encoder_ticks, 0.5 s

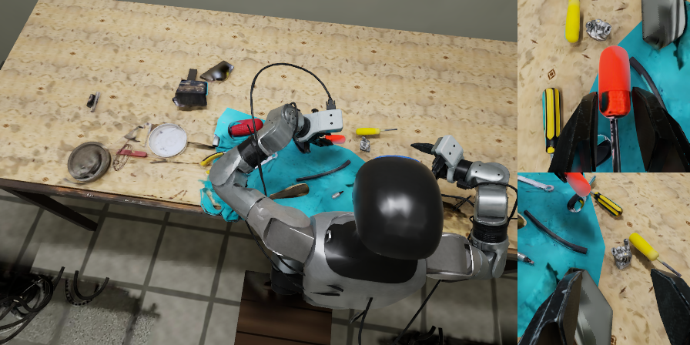R joints -13 -45 -23 -39 23 56 69, 254 -134 135, 45 76 -47, 88 -46 11, 48. L joints -55 60 -27 -23 -31 56 -59, 289 56 106, 19 -69 -70, -98 -15 -12, 22. Camera -138 174 860, 38 5 -92, 14 -99 0
1901,1536,1785,1599,2311,2690,2836,48,1422,2727,1739,1786,1693,2680,1371,22

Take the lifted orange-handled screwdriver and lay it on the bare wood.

1625,1578,2189,1792,2225,2614,2804,47,1185,2518,1501,1997,1808,2605,1241,0
